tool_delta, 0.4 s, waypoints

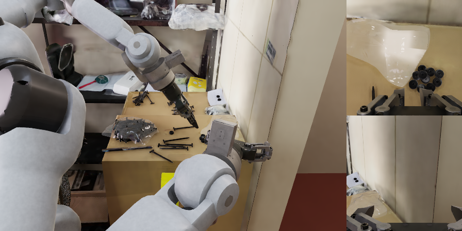R 180 398 613, 45 24 86, 89 1 -46, 102. L 78 498 835, 55 83 7, 13 0 -99, 21. Camera 595, 0 49 87, 100 -1 0

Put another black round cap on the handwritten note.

L493520495499499501500
